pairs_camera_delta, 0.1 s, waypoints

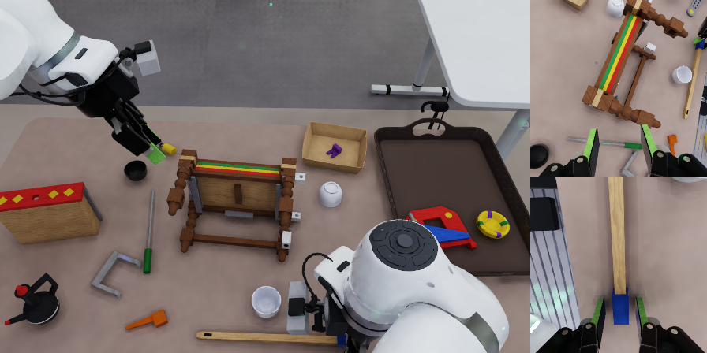R 148 285 703, 1 63 78, 5 -78 63, 40. L -193 -49 706, 48 59 65, 32 57 -76, 52. Camera 743, 0 -63 -78

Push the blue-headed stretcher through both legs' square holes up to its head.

R: position x=+0 y=+2 z=+4 rotation rx=+0.1 ry=+0.0 rz=+0.0 grip=-40 | L: position x=+0 y=+1 z=+0 rotation rx=+0.0 ry=+0.4 rz=+0.1 grip=+1
